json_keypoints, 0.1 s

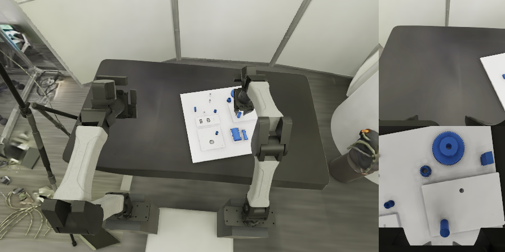R 439 -228 75, 26 1 -97, 4 -100 0, 32. L 337 250 233, 75 0 -66, -1 -100 -1, 73. Camera -95 -15 934, 47 2 -88, 5 -100 0
{"right": {"points": [407.9, -229.5, 190.8, 437.4, -201.6, 74.8, 439.7, -254.1, 74.7]}, "left": {"points": [247.2, 249.5, 312.1, 336.8, 203.2, 232.2, 337.3, 296.0, 233.0]}}

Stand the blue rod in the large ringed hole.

{"right": {"points": [410.3, -229.9, 191.3, 442.1, -203.5, 75.7, 443.6, -255.4, 75.9]}, "left": {"points": [247.2, 249.4, 312.0, 336.7, 203.0, 232.0, 337.3, 295.9, 232.8]}}
